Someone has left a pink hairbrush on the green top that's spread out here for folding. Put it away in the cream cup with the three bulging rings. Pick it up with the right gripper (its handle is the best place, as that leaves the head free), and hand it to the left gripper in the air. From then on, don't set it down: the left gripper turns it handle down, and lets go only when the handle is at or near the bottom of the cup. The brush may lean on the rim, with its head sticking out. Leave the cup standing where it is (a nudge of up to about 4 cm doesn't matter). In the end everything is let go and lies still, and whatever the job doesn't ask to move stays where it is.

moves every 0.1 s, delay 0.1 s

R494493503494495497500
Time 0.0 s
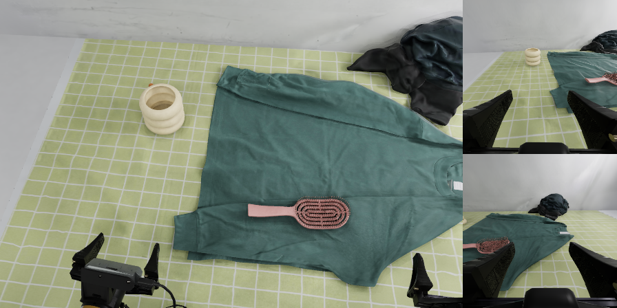C560 R594672296512524596599500488100 L450676305516532593598502482100

R488485506489491494500
R478474514482483489500
R471468521477477484500
R465470529475472481500
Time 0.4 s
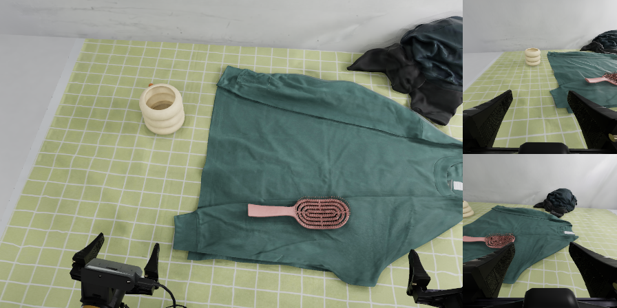C560 R589667299502538593600494500100 L450676305516532593598502482100

R462475534474470479500
R457484538475468479500
R452491540476467481500
R446501540477466482500
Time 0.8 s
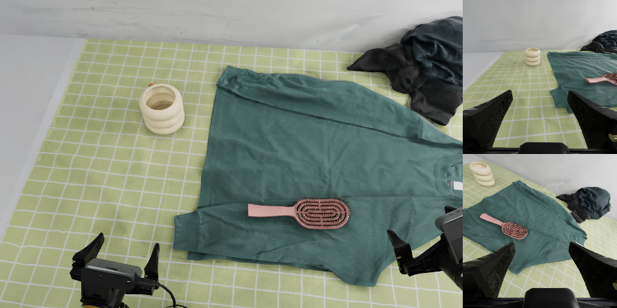C560 R575658313484568572587476542100 L450676305516532593598502482100

R443508539478465482500
R438518536479465482500
R435526533479464483500
R432535526480464484500
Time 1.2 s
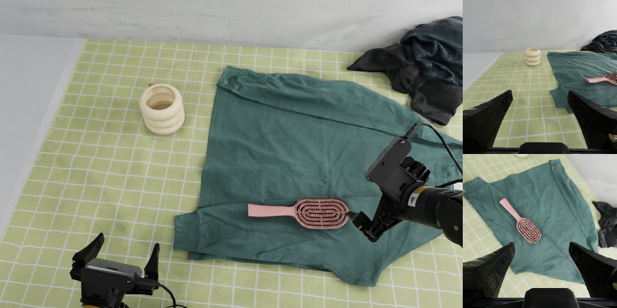C560 R555664326477588542558478578100 L450676305516532593598502482100

R431541520481463484500
R434547511482465486500
R438549504483467487500
R453541499487474490500
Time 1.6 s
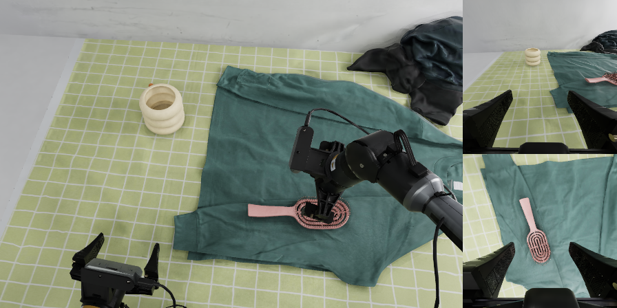C560 R535677333480597517525488596100 L450676305516532593598502482100

R465531495490480493500
R482516495494489497500
R491505497497494499500
R496500498
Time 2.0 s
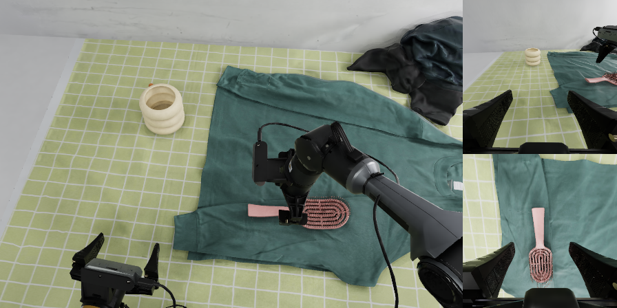C560 R525687332486599503505498600100 L450676305516532593598502482100

R498499498
R498499498
R498500498
R498500498
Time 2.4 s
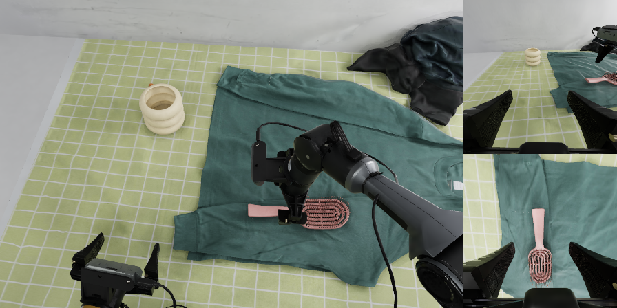C560 R524687332485599503504498600100 L450676305516532593598502482100

R499500499
hold
hold
hold
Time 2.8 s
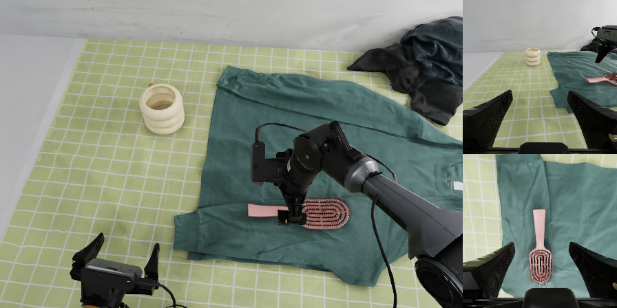C560 R524687332485599502503498600100 L450676305516532593598502482100

R497509499499500499460
R494517499498499498460
R493528499497499498470
R493535500497500498490
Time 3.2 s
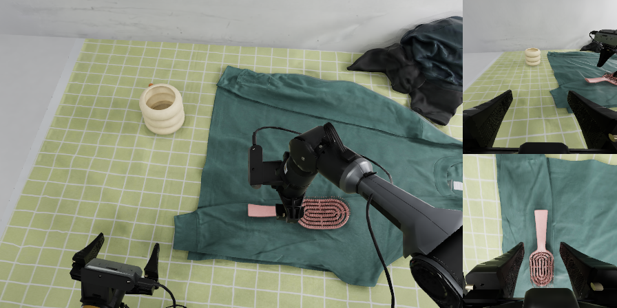C560 R523692331488599498501502600058 L450676305516532593598502482100

R495532502
R498528501
R500523500
R501520500
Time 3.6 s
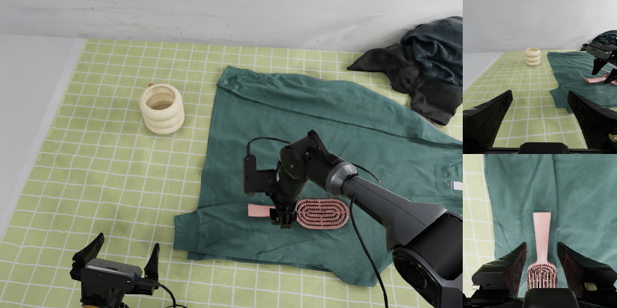C560 R522700331488599497502503600055 L450676305516532593598502482100

R501513500501500500486
R501507499501500500486
R501504499501500500462
R501503499500500500468
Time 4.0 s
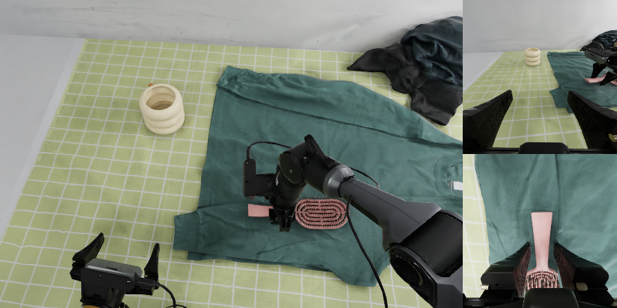C560 R521703331488599498502503600035 L450676305516532593598502482100

R502502499500500500482
R502502499500500500486
R502489499501499499487
R503475499502498498487
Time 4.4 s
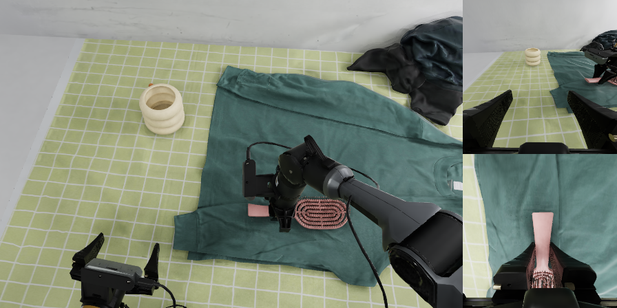C560 R521704331488599498501502600024 L450676305516532593598502482100

R513471494505486491490
R522470492510476484490
R529475493513468478490
R533482493513465475490
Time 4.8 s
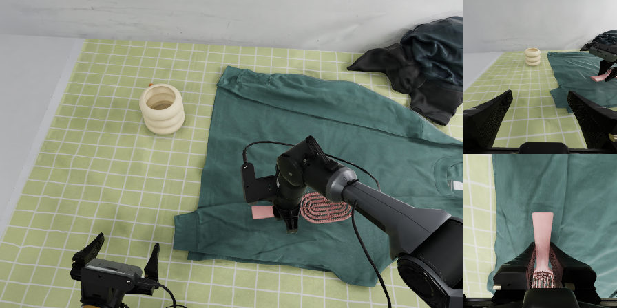C560 R526696329500600504480496598024 L450676305516532593598502482100

R534486495512464474490
R533486498512464474490
R529483502512464474490
R527480504512464474490
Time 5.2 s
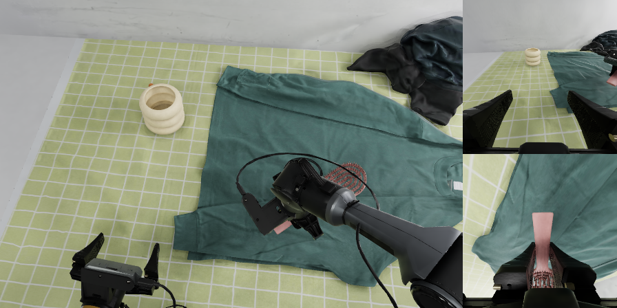C560 R534693326520596518445495583024 L450676305516532593598502482100

R522478507512464474490 L504492500494500495500
R519477508511464474490 L509484500489500490500
R514475509511464473490 L519471503480499481500
R511474510512464473490 L528463507474499474500
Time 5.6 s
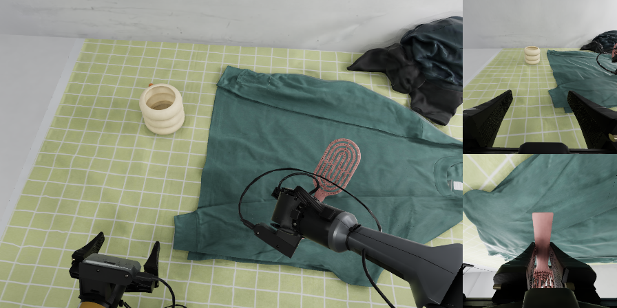C560 R540689327533586539416507554024 L451673305517538591598496483100

R506472510512464474490 L537459513469500471500
R502471510512464474490 L543459518467500470500
R497471509512464474490 L549461525466501470500
R493470508512464473490 L553462530466501469500
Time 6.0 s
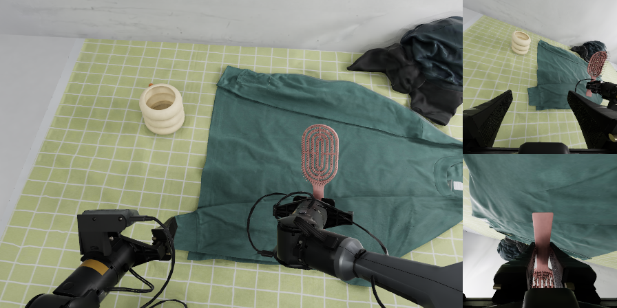C560 R542682329534571562406530518024 L463659310532558574592462490100

R488470506513464473490 L556465537465502470500
R485470504513465473490 L557467541465503470500
R482471501513466474490 L556472543466505472500
R481471499513467475490 L555476543468505473500
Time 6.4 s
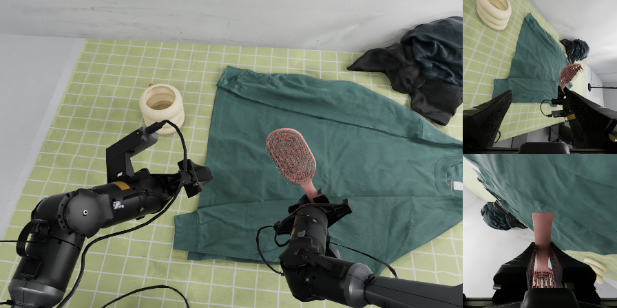C560 R538675329522552582421559483024 L483646326558569544572432512100

R483475498512474481490 L543484534474505478500
R486479498510480486490 L533487525480504483500
R491485500507489492490 L519492512489503490500
R495488501505495496490 L510495505494502494500
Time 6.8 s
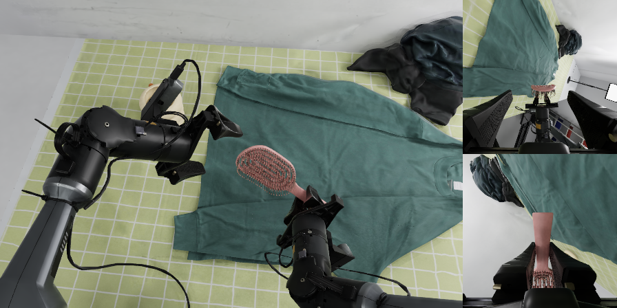C560 R533670328508543590440574470024 L494642337572564526559424527100

R498490502504498499490 L504497500498501497500
R499491502504499499490 L503498499
R500491503504499500490 L502498499
R500491503503499500490 L502498499
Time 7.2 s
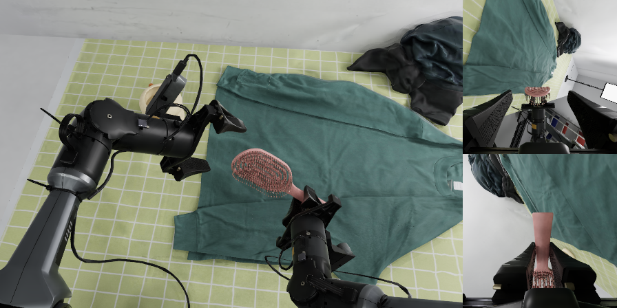C560 R532670328507542591441575470024 L495642337573564525557423528100

R501493502 L502498499
R502495502
R502497501
R502498501
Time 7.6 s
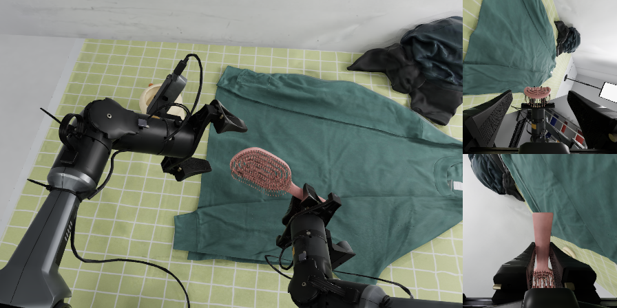C560 R532668328506540591441575471024 L495642337574563524557423528100

hold
hold
hold
L506506497497503500500
L513512494495506500500
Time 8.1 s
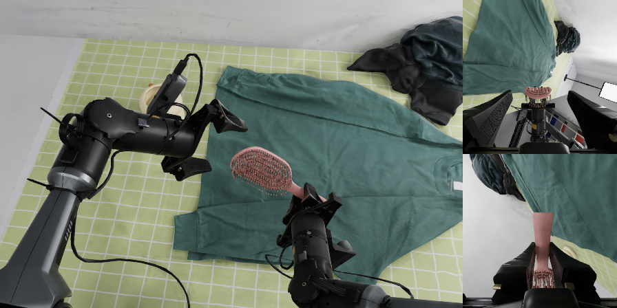C560 R532668328506540591441575471024 L495642337574563524557423528100

L523520491494509499500
L531524488493510499500
L530523489495509500500
L526521490496506500500
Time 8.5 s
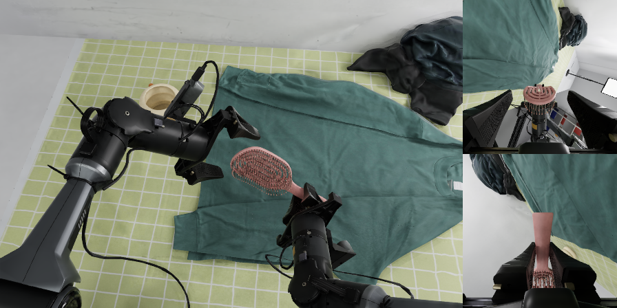C560 R532668328506540591441575471024 L502647335576563514558424529100

L520518494498503500500
L516515497
L510511498500500501488
L505507499500500501488
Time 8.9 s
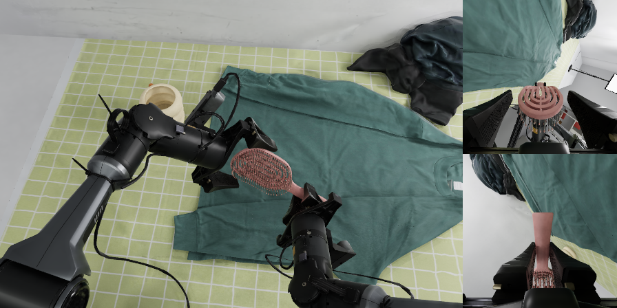C560 R532668328506540591441575471024 L509652333577563508559425529097

L502505499500500501463
L501505499500500501468
L501504499500500501483
L501504499500500501487
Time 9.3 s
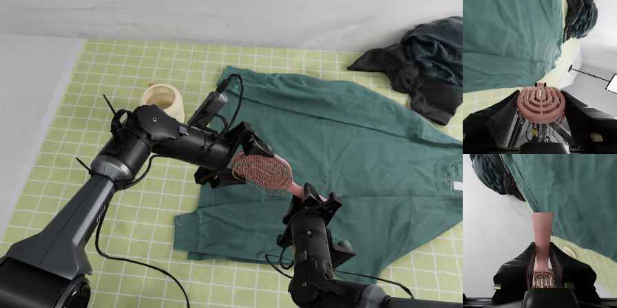C560 R532668328506540591441575471024 L509652333577564508559425528070

R500500500500500500540 L501504499500500501487
R499500500500500500540 L501503499500500501487
R498496493500500500529 L500502500
R497493485500499500509
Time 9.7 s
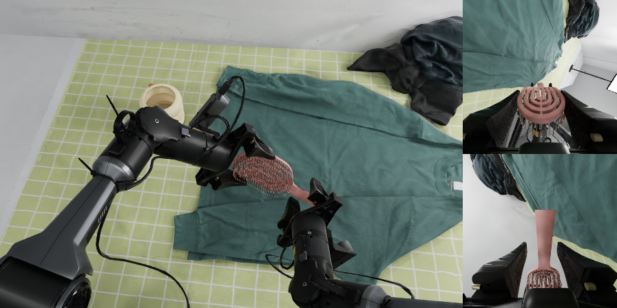C560 R533668328507540592441575471059 L510653333576564508560425528070

R504490476498502505500 L491499511506500502490
R513491469495506510500 L483498521512500505490
R530499476491516520500 L469494536522502510490
R543506485488524527500 L458490549528502513490
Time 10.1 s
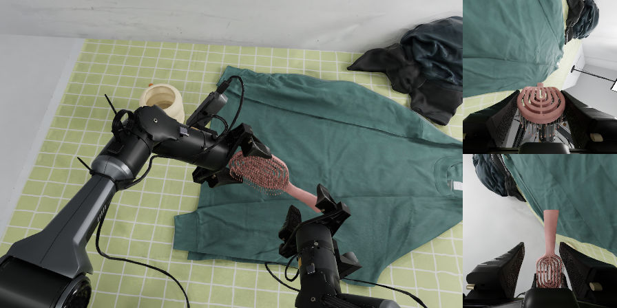C560 R535663320507542590433569473064 L506654337573567513564426521070

R549512492488529533500 L450486553531503516490
R550514496489532535500 L447485552531503518490
R544515496491531535500 L444484549530503520490
R538515495493530534500 L443483546528503521490
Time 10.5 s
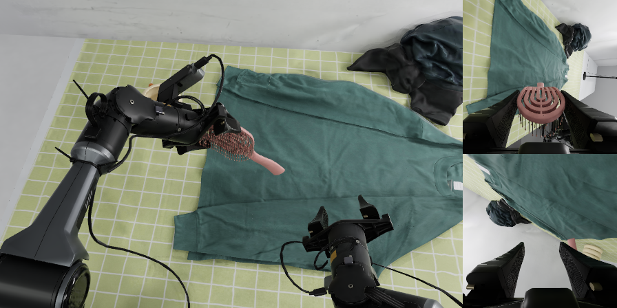C560 R552664319518556581407537496064 L489651353561572533578437496070

R527513494494524528500 L440481542526503523490
R519511494496519522500 L439480539525502523490
R508509496497511514500 L438478535523502524490
R502507498498505508500 L437477533522502525490
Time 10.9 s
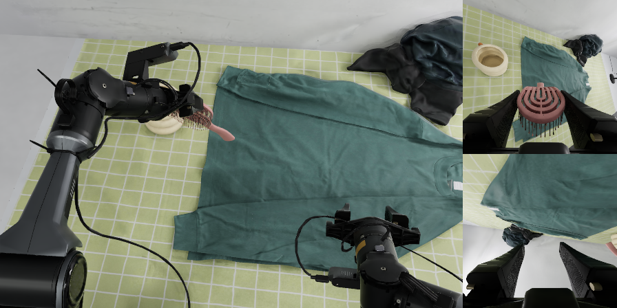C560 R560666318522563574402515516064 L473647364546574549589458480070

R498506499498502505500 L438476529519502525490
R498505498498501503500 L439475525518501525490
R498505498498501503500 L451478518514501520490
R497505499499500503500 L462482513511500515490
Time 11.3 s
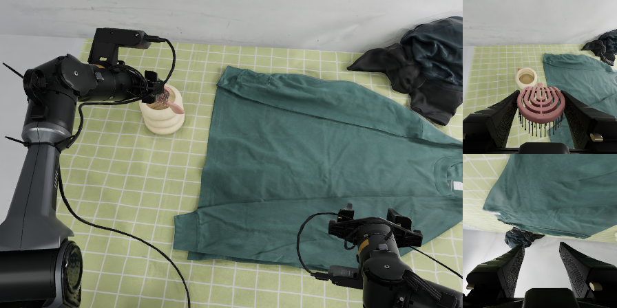C560 R561667317522564573403512519064 L454642373528573562595487472070

R498504499 L478487508507500509490
R499502499 L488490505504500505490
L493491504503499502490
L495491503503499501490
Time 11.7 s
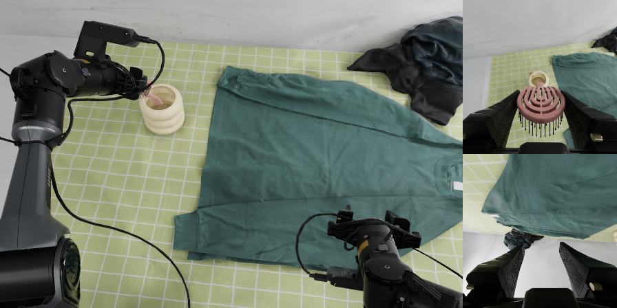C560 R560668317521565573402510519064 L447640375521572566596498471071

L495492502
L495492502
L496493502
L498495502
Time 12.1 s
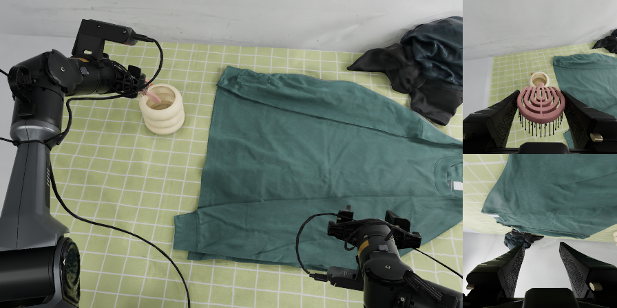C560 R560668317520565573402510519064 L446639375521572566596499471071

L499497501
L499498500
hold
hold
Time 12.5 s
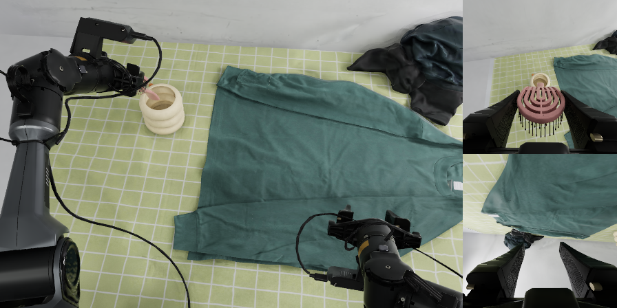C560 R560668317520565573402510519064 L446638375520571567596499472071

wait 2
L502508506
L504518512499500500490
L506536520
L508553524496500499490
L511561524496501499490
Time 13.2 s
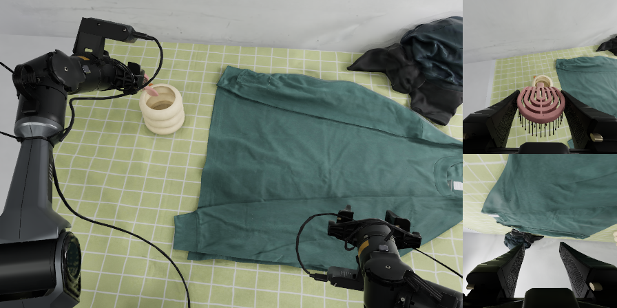C560 R560668317520565573402510519064 L445643380519570569596501473071

L512560523497501499490
L511547518
L510537514
L509528510
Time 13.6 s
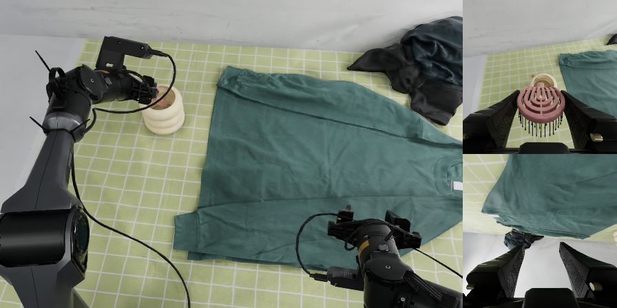C560 R560668317520565573402510519064 L447660387519572567596500472071

L508524507
L507518503
L506513500
L505509498
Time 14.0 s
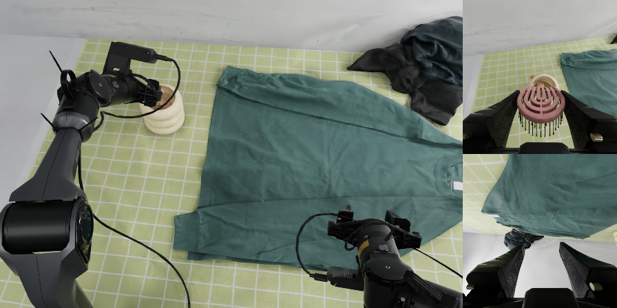C560 R560668317520565573402510519064 L448665390519571568596500472071

L505508498
L504507498
L503505499
L502503499
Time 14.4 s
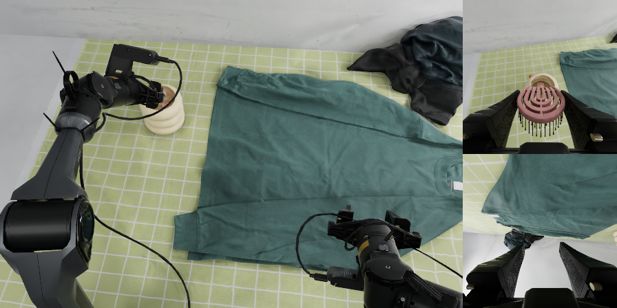C560 R560668317520565573402510519064 L449666390520572567596499472071

L501502499
L501502499
L500502499
hold
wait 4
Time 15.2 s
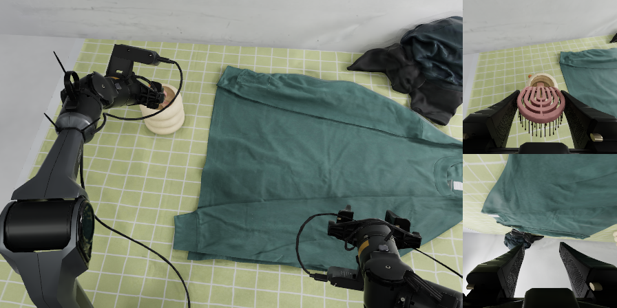C560 R560668317520565573402510519064 L449667390520572567596499472071

L500501499499500500530
L500501499499500500530
L500501500500500500520
hold
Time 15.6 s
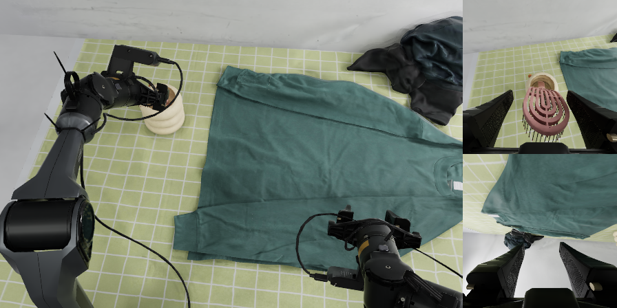C560 R560668317520565573402510519064 L449667390520572566596499472097

L497488492
L495476485
L491460473
L487449464
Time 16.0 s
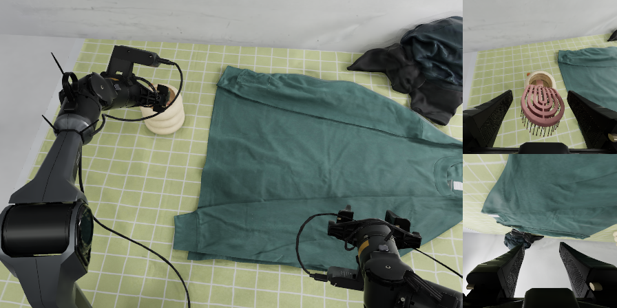C560 R560668317520565573402510519064 L450664387521573565596499471099

L486455466
L488466471
L492482483
L494492491
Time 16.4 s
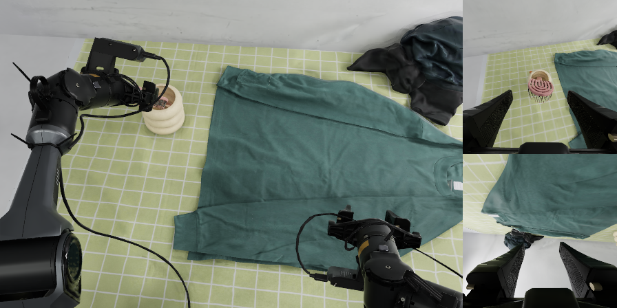C560 R560668317520565573402510519064 L447650376521572566596499470099

L495496496
L495496497
L495495498
L495495498
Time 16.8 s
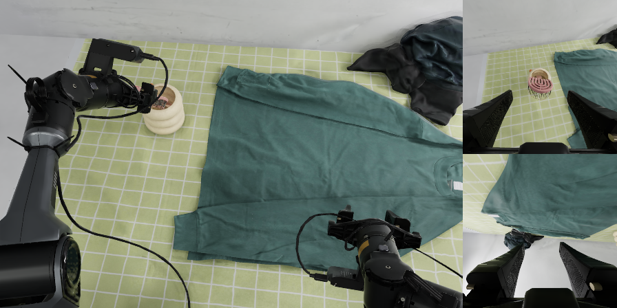C560 R560668317520565573402510519064 L447650376521572566596499470099

L496496499
L498497499
hold
hold
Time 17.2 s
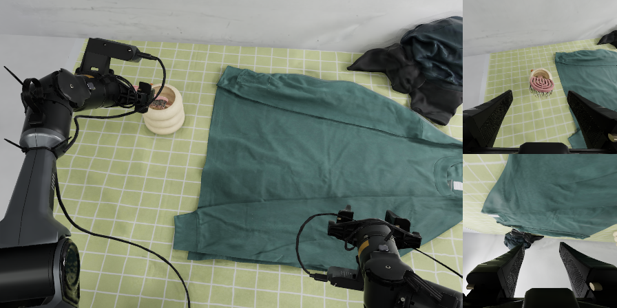C560 R560668317520565573402510519064 L446649375521572566596499471099

hold
hold
hold
hold
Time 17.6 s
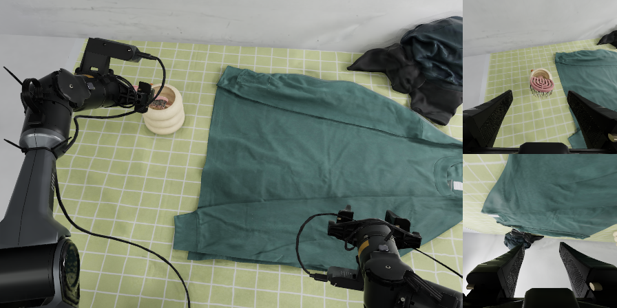C560 R560668317520565573402510519064 L446649375520572566596499471099

hold
hold
hold
hold
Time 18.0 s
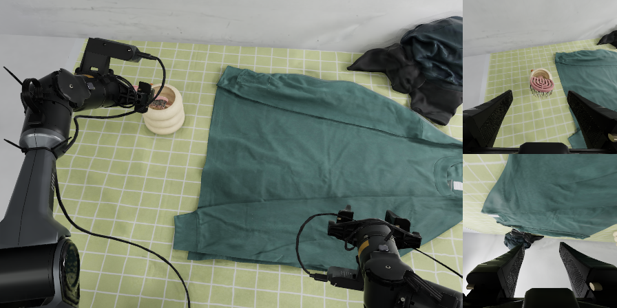C560 R560668317520565573402510519064 L446649375520572566596499471099

hold
hold
hold
hold
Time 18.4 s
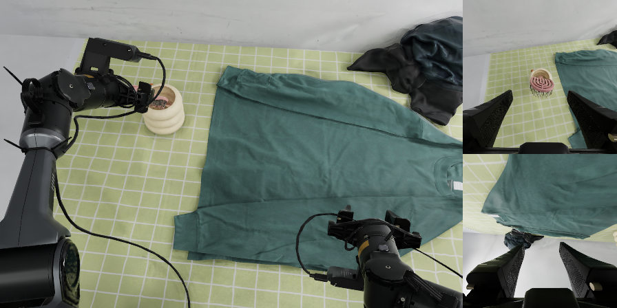C560 R560668317520565573402510519064 L446649375520572566596499471099

done
